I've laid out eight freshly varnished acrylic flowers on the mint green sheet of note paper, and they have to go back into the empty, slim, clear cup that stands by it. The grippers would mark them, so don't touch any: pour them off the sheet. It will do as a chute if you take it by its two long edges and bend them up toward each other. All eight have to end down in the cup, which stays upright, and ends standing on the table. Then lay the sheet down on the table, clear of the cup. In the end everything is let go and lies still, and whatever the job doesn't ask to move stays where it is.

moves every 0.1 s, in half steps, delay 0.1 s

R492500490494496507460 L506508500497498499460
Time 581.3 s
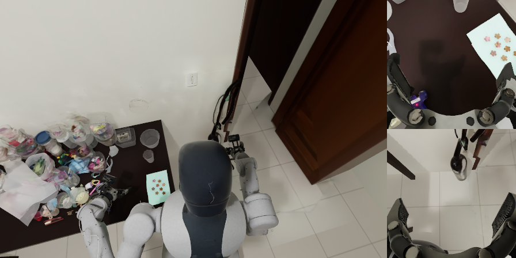C559 R561791393484558580598499520121e581787272 L393787330523559577595503469121e420748213

R482502482491492515460 L511516500496496500460
R481498480490490517460 L516522498494496500460
R489498485492494512460 L514516496496498500460e488470488
R490496487493494509460 L514516498496498500460e481464486
R482496484490492513460 L516522496492498501460
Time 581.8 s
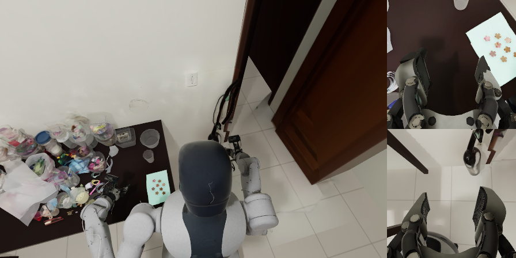C559 R557791389473562573596512526056e581787273 L395790330521561576596502472056e420747212

R479496481488490514472e522496512 L518520497493498499472
R483496485489492511485e532494510 L512516497496498500486
R488498486488492507495 L512516497496498500500
R482498484486492508500 L513516499496496500500e493484494
R482496484487492510500 L514516498e493482494
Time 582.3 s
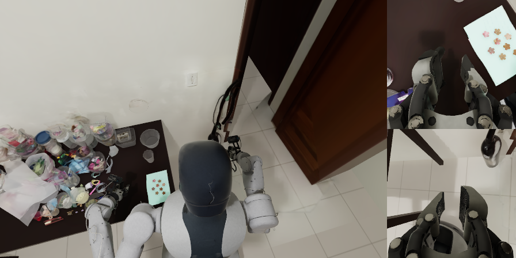C559 R552791384460566563592525531020e586786275 L398795330519565574597501475021e419744211

R483496485489494509500e548488517 L516516496496500500500
R484496487485494506500e563482521 L512516497496498500500
R484500483483490501500 L513516499496498500500
R480496484484492502500 L513516499496496500500
R479494485485494506500e539484527 L513514499
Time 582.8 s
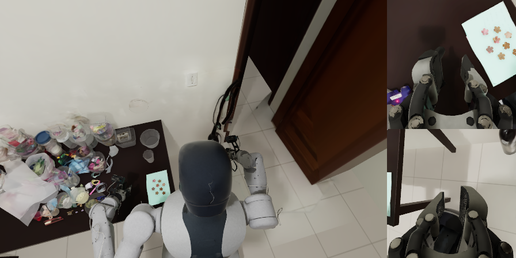C559 R547790379452571551587536533020e593784281 L401798330517567572597500477021e419742211

R477494486484492504500e550478531 L513514499497498499500
R483498485484492498500 L513514499496498500500
R479494487482492499500 L513514499496498500500
R478494488483494501500e543472541 L513512499497498499500
R482494488484494498500 L511512500496496500500
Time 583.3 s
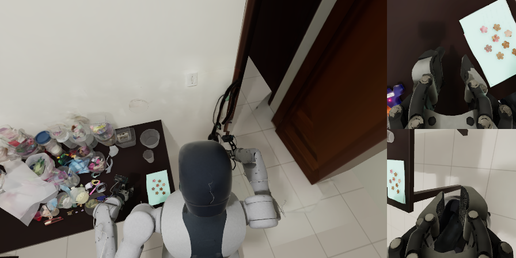C559 R540789375446576536584544532020e601780289 L403802329515569570598500479021e420743211

R482496488482494494500 L511512500
R478494488481494495500e549452555 L513512499497498499500
R483494490485494495500e542454550 L511512500497498499500
R486496493486494493500 L511512500496498500500
R481494491482494492500 L511512500496496500500
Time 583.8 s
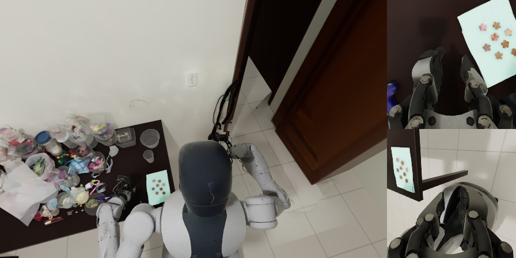C559 R535787371446581522583547529020e610771300 L405805329514571569598499482021e420744211

R476492490480494493500e524446562 L513512499496496500500
R485494495486496493500 L511510500
R486494497487498490500 L511510500496498500500
R477494492483498490500e507448558 L509512501493496499500
R477492492482496488500e504440561 L512512502495498498500
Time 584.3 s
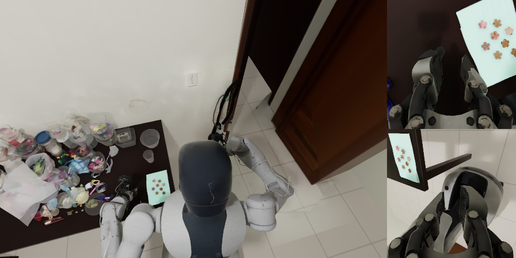C559 R528786367450587505585547524020e613760313 L407808329511574566599498485021e421745211

R486494497487496490500 L512508502497498499500
R483494496487496490500 L508510499496498500500
R475496493483498490500 L510510498496496500500
R474494494484498487500 L511512500496496500500
R479494496487498490500 L511510500495498498500
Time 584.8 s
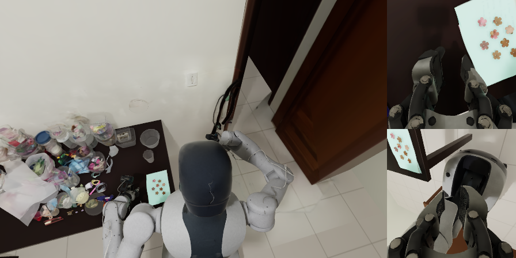C559 R523785365458590490588543519020e611749326 L409811328510577563599497488021e420746212

R479496496487498490500 L509508501495498498500
R476498495486498488500 L507508501496496500500
R474498494486498486500 L512510502494496500500
R475496493486498488500 L511510500494498500500
R475498493488498488500 L510506502496498500500
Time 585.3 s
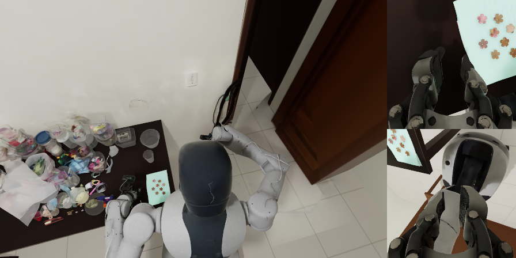C559 R517785363467592477592537515020e605739336 L411813328508580559600496492021e420748213

R474502494488498488500 L507508501496496500500
R472502494488498488500 L509508501495498498500
R472502494488498488500 L509508501495498498500
R479500496492500490500 L505506502
R481504495494500490500 L504506500497498499500
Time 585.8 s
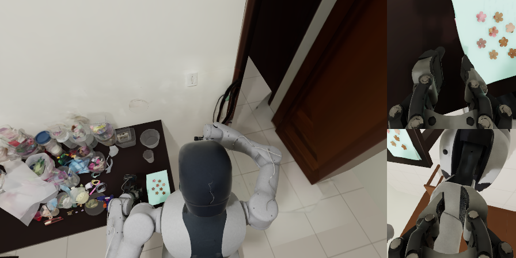C559 R511785360476591467594530513020e596732343 L412815328507582556600495494021e419749214

R477506492494500490500e462468518 L504506498
R472508490493500488500 L506506500496498500500
R475508493493500488500 L504506500
R473508492492498490500 L507504501496498500500
R473508492494500490500e452472514 L504506500
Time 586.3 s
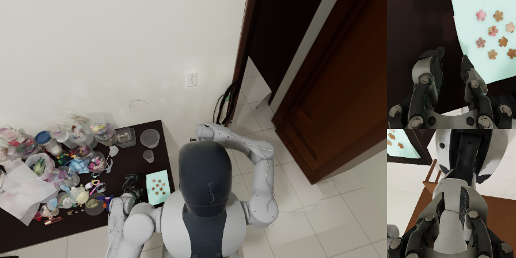C559 R504787358484590460597522511020e586726347 L413816328507584554600494497021e419750215

R482504494497500493500e467470509 L505502502
R486508497500500494500 L504504500498498501500
R481512495500500494500 L504506498
R475514491499500492500 L506504500497498499500
R477512492499500492500 L504504500496496500500
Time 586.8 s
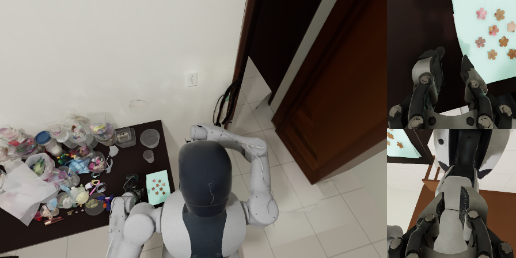C559 R499790356489590457598517510020e577721349 L414818328506585552600494498021e419751216

R478514494499500492500 L505504502
R478514494500500494500 L507504501497500499500
R475514493500498494500 L504504500497498499500
R480512493500500494500 L504504500
R479514491502500495500e465484499 L504506500496498500500
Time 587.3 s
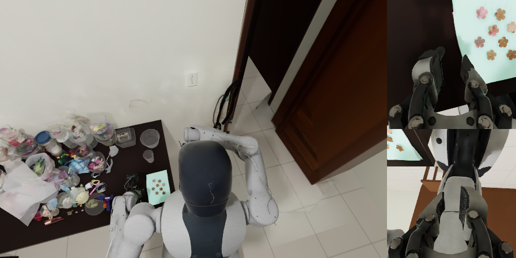C559 R494793354494589456599512510020e568719350 L414818328505586550600494501021e419752217

R480516493505500496500 L504506500
R480516493505498496500 L504506500496498500500
R479518491 L504508498
R479518491503500497500 L504506500496498500500
R480518489505500496500e465488495 L504506500
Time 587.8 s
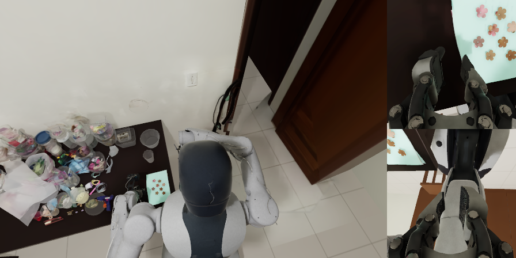C559 R488797351497590457599509511020e560717349 L415820328504588547600494503021e418754218

R481518491505498496500 L504506500497498499500
R482514494505498496500 L504506498496496500500
R482516492504500498500 L504506498
R481520491506498500500 L506506500497498499500
R483522490506498500500 L504506500496498500500
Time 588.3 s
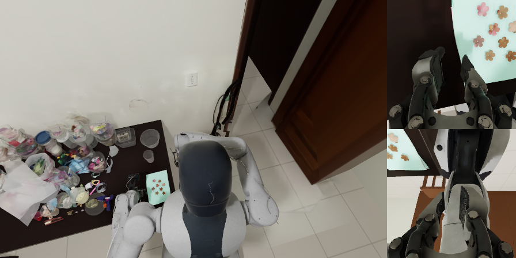C559 R483801349499592461599506511020e554716348 L416821328503589545600494506021e418755220

R481522486506498500500 L504508500496498500500
R482522488506498498500e475492493 L504508500496498500500
R481520486506498498500 L506508498495496498500
R482520492508498499500 L504506500496496500500
R483518490506500500500 L504506500
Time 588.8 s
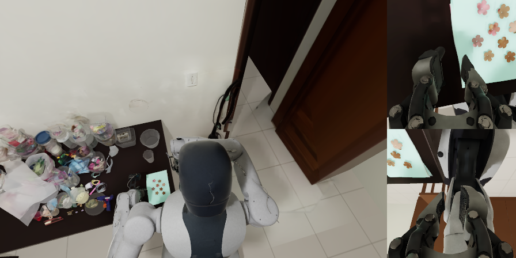C559 R478806347500594466599505513020e549716347 L417822327503591542599493508021e417756221

R484518487507498501500e480492493 L504506500496498500500
R485520489507498501500e482492494 L504508498495498498500
R485520491509496501500 L504508500496498500500
R483522490510496502500 L506508500494496500500
R482522484508498503500 L506508500494496500500
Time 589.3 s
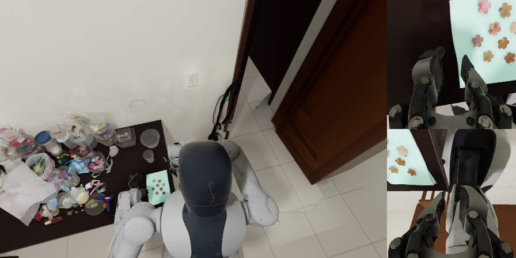C559 R474810345499596473599505514020e545716345 L418824327502592539599493511021e417758223

R482522482507498501500e479494491 L507508501495498498500
R482522484507498501500e472488490 L506508500495498498500
R486518493509496501500 L504506500
R488518492508496503500 L504506500496496500500e482496510
R484522487510496502500 L504508498494496500500e478496514
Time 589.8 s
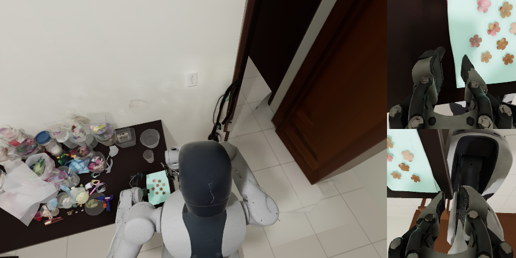C559 R469816342497598481598506516020e541716343 L419826327502594534599493514021e416760226

R482522482508496503500e481498491 L506510500494498500500
R482522482508496503500e478496490 L508510499493496499500
R488520492512496502500 L506508500495496498500
R487518490510498502500 L504508500496498500500e479494513
R487518484506498504500 L504508498496498500500e475492513
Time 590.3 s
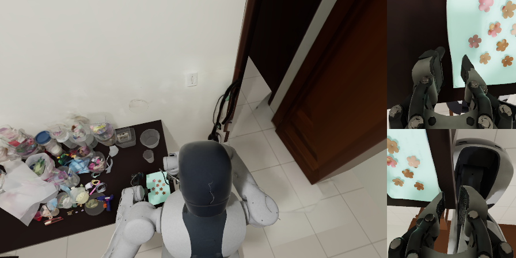C559 R465821340494599489598508519020e538717342 L421827327501595530598493518021e413760229

R490514487503498503500 L504506500496498500500
R491514489503498503500e484494492 L504506500
R490512491505498502500e484492492 L504506500496498500500
R494512496509496501500 L504506498e478492514
R493510494507496501500 L504506500496498500500e473488513
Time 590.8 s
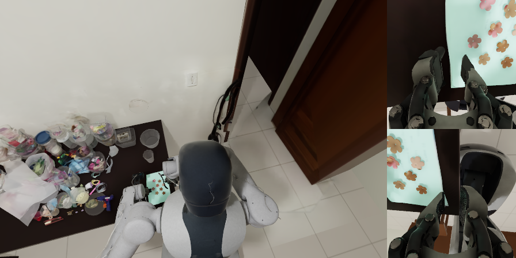C559 R462825338492600494597509521020e535719341 L422829327501596527598493521021e410760231

R494512490 L501506497
R492510492503498503500 L504504498497498499500
R494510496 L504504498
R495508493503498503500 L504506498496498500500e481492512
R495508493 L504506498e476488514
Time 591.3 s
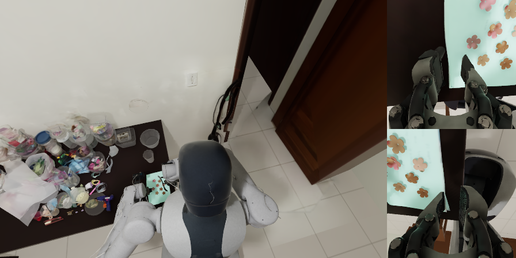C559 R461827337490599498597510523020e534720340 L422830327501597524597493523021e407758233

R494508492503498501500
R495510493503500501500 L502504499498498501500
R495510493503500503500 L502504499
R495510493503498503500 L504506498497498499500e482492514
R495508493503498501500e491500495 L504506498e478488516
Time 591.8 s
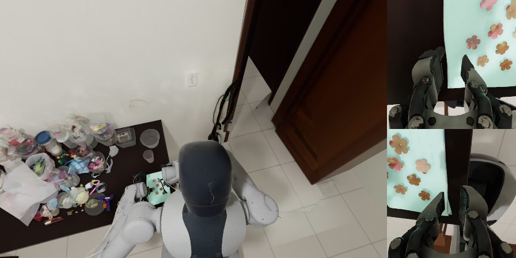C559 R459829336488599502596511524020e534722340 L423831327500597522597494524021e404757235

R494508496504498500500 L500504500496500502500
R495506498
R497504499
hold
hold
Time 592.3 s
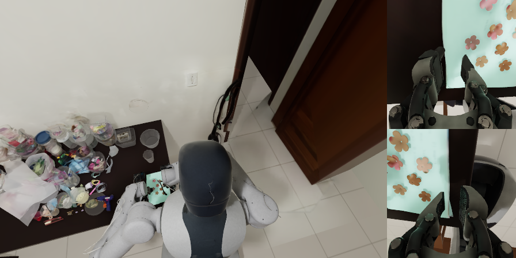C559 R459830335488599503596511526020e532722339 L423831327500598521597495525021e401756237

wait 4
R499504498 L499504498
R498506494 L500506496
R497508493 L500508494
R497508493 L501508493
R498508494 L500508494e491490499
R498508494 L500506494499498498500e489490500
R498508496 L499508492
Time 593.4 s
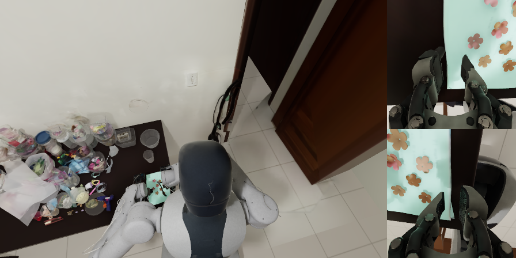C559 R458832333488599504596511525020e531724338 L423833325500598521597495525021e401755237

R498508496 L498510496
R498508496 L498510496
R498508496 L500510496
R498508496 L502508495
R499510498e504516500 L503508497
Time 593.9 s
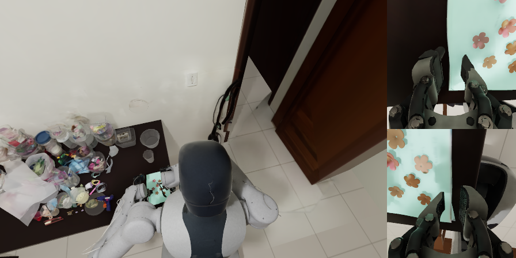C559 R457834332488599503596511525020e531726337 L422835324500598520596494526021e401755236

R500510500e504516500 L502510499
R500510500 L500512500
R500508500 L501510502
R500506500 L501506502
R500506500 L503506501
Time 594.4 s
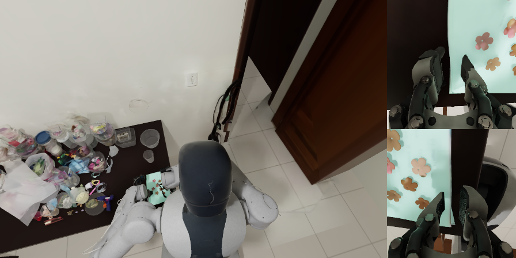C559 R457836332488599504596511525020e531728337 L422837324500598520596495526021e401755236

R500500500 L500500500
hold
L500498500
R500498500
hold
R502496499500500500480 L500496500500500500479
R500492500500500500480 L500492500500500500479
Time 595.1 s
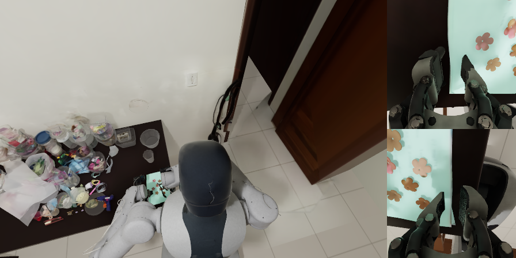C559 R457836332488599503596511525015e531728337 L422837324500598520596494526016e401755236

R501494502500500500490 L500494500500500500490
R503498501500500500493 L498496501500500500493
R503500501499500498493 L498498501500500500493
R503498501499500498493 L498498501501500502493
hold
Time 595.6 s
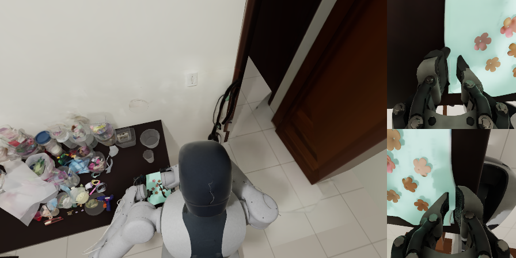C559 R457835332487599503596511526008e531728337 L422837323501598520596494526008e401755236

hold
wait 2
R502490499 L499494503498498510493
R499478498 L500488504497498519493
R497466499 L504476509498502516493
R495462498 L509472507496502512493
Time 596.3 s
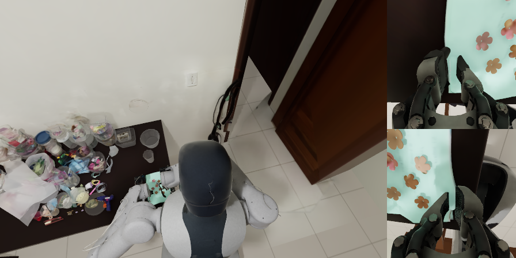C559 R457832332488599503596511525008e531726338 L422835323492598518596503527008e400755239

R490460496502500504493 L512466508
R487462495 L516464508502502499493
R484464494499498507493 L516460506505502487493
R481464495498498510493 L515458505506500478493
R483466496498500516493 L509460507512500471493
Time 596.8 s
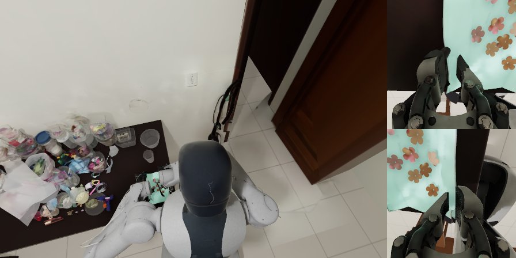C559 R455824331487599504596512526008e533721339 L425827324492598517597503526008e397753241

R484468498500502522493 L509462507515500468493e516478446
R487464501499502524493 L502458506515498468493e520478448
R488458503498500527493e543478521 L499454509516500470493
R490452508498500531493e553478523 L496450512517502467493
R494448511498502531493 L495448515517502467493
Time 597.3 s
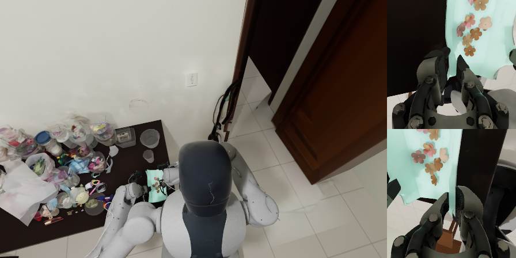C559 R452815331469595503592529525008e541718343 L428817327520594529594474522008e402750230

R494440516499502533493 L490444517515502468493
R492434518498502536493 L491438521513504469493e494494500
R494432522496504538493 L487434527513506469493e478488514
R495430524496504538493e579514513 L486434530512508471493
R496430526496502536493e577520509 L486434530511506474493
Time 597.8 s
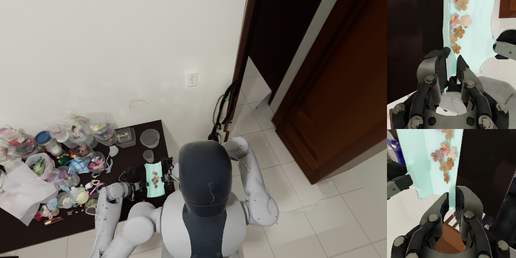C559 R450799336439579502578558523008e559715349 L428800332550578538581442511008e403749228

R493430525494502537493 L488430533511508474493
R495458515497504523493 L491458521506504484493e470478517
R500488504499502507493 L493486509e477474503
R498498494
R497498497
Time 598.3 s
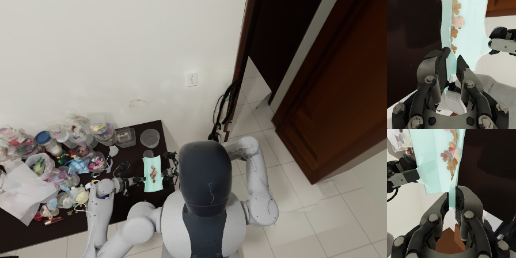C559 R449788339426567502566572521008e570717350 L426790336562568540572431506008e398747232

R497498499
R497498499
hold
hold
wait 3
R496498510 L496500512502502499493
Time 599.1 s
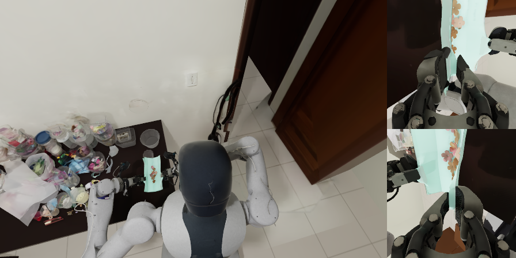C559 R449788339425566502565573521008e570717350 L426790336562568540572431505008e397747233

R494498522503502501493 L495500524
R493498529 L493500529503502501493e468476528
R492500527 L494500528e464470528
R493500529502504499493 L493504525498504501493
R493500529 L494504526
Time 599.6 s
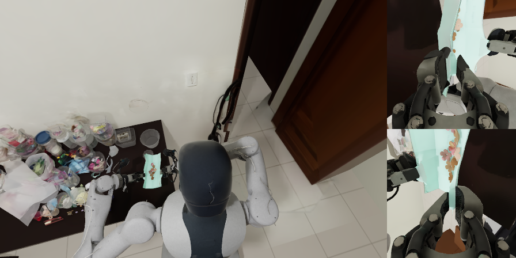C559 R448788344425566503565573521008e569717350 L425790342563567541572431503008e393744237

R494498522 L495500524501504502493
R495498524502502499493 L495500524
R494498526e500510500 L494500526502502499493
R493498529503502501493e500512500 L493502529
R494500528 L493502529502502499493e479480533
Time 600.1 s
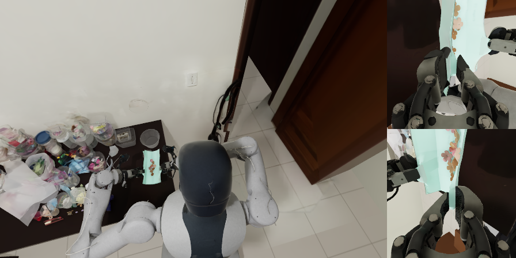C559 R446788350425566505566573521008e568718350 L423790348563567540572431501008e389742244

R494502528502504499493 L494500528503504501493e479478533
R492500527 L492502527
R493500520 L494502522
R494500522503502501493 L495500524500502500493
R494500526 L494500526
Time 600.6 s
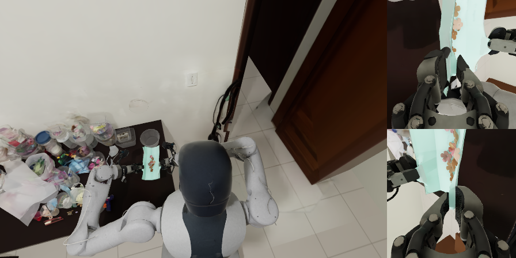C559 R444788357425566508566573520008e566719349 L421790356564566539572431499008e385739252

R494502528502504499493 L493500529501504502493
R494502528 L493502529
R493502525 L493500529502504499493
R494500526502502499493e496512500 L493500529
R494500522e497514499 L495500524
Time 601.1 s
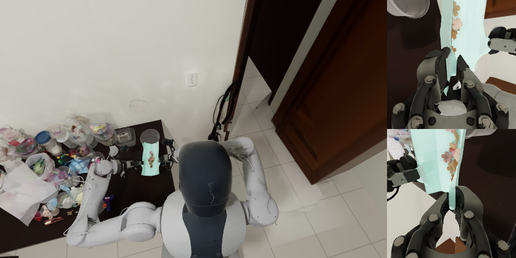C559 R443788364425566510566572520008e565719349 L420790363565565539572431496008e383738259

R494502522501504502493 L495500524501502502493
R496502526 L494502526
R494500526 L493500529502504499493
R492500527502502499493 L494500528
R492500527 L493500529
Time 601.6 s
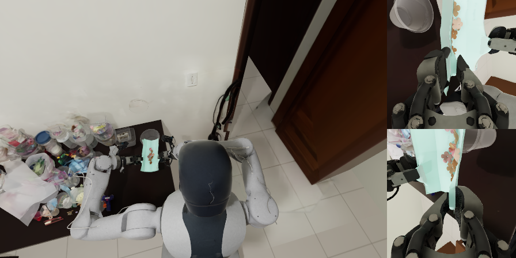C559 R441788370425565512566573519008e563721349 L418789369566565538572431494008e383740266

R494500526502504499493 L494500528502502499493
R495502524 L495500524
R494502522 L495500524501502502493e501498528
R494500522502502499493 L494500526501504502493e500496532
R494500526 L493500529
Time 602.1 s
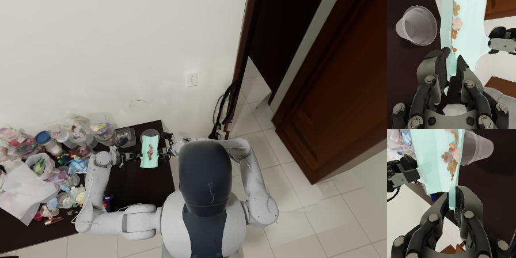C559 R439787376425565515567572519008e560721349 L416789376566564538572431492008e385743273

R494502526502502499493 L494502528500502500493
R493502529e490514498 L495500530502504499493
R494502526503504501493e490514496 L493500531
R494502522 L496500526e501490528
R493502520 L497500523500502500493e499486529
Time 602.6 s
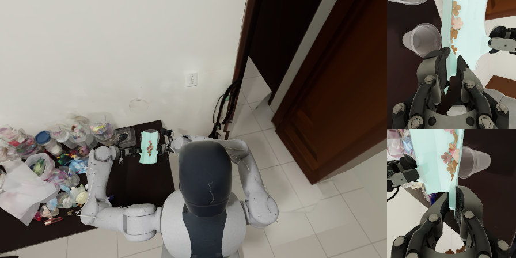C559 R438787383426564517567572519008e557723348 L415789383568564537571431489008e387745282

R493502525 L490502524
R494502526502502499493 L493500529501504502493
R494502526 L495500530
R493502525502504499493 L494498528502502499493
R493502525 L496500526e504486531
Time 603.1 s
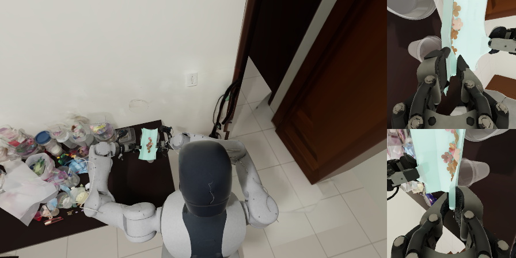C559 R436787389426564519567572518008e553724347 L413789390568564537571431487008e389744289

R493502520 L494502522500502500493e503482529
R496502512 L495502513
R498502512 L496500512
R497502514502502499493 L497502514500502500493
R496500517 L498502516
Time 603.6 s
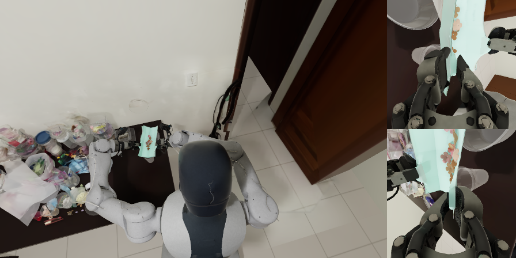C559 R435787393426564520567572518008e550724346 L412789394569563537571431486008e390742295

R495500513e491514495 L497500514e502484521
R496502512e494514496 L498500512500502500493e501482519
R498502510 L494502511
R498500510500502500493 L496502510
R495500509 L499502509501502502493
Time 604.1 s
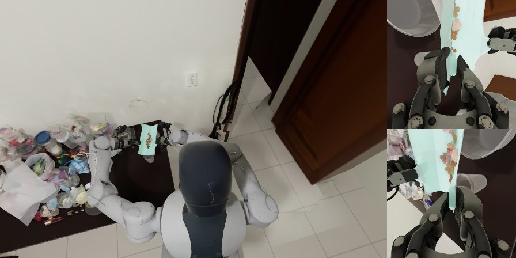C559 R434788397426564522568572518008e548726345 L411789398569562537570431485008e391740300

R497500508 L497502508
R497500508 L497502508e503484518
R498500510502502499493 L498502510e503482518
R497502508 L495502509498502501493
R497502508 L498500510
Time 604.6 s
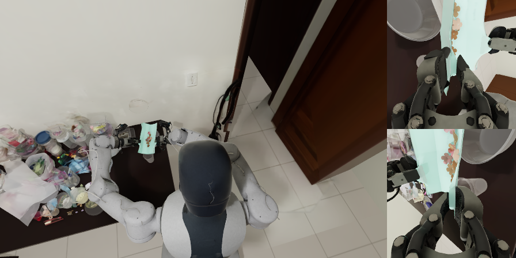C559 R434787399427564523568572517008e546726345 L410789400569562536571431484008e393738304

R499502509 L499500509
R498502510 L499500509
R497502508 L497502508501502502493
R498502505 L499502507
Le499486507
